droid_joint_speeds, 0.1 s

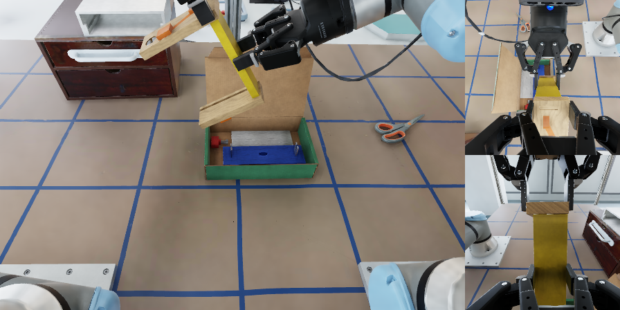R joints 92 -106 127 -117 -29 -87, 357 5 329, 2 88 -47, 100 0 4, 44. L joints -99 -73 -100 -90 63 79, 351 58 406, 2 -46 -89, -100 0 -3, 52. Camera -78 32 577, 65 -3 -76, -2 -100 2

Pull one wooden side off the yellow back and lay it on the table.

[0.00, 0.00, 0.00, 0.00, 0.00, 0.00, 0.95, 0.05, 0.01, 0.08, -0.11, 0.00, 0.05, 0.85]
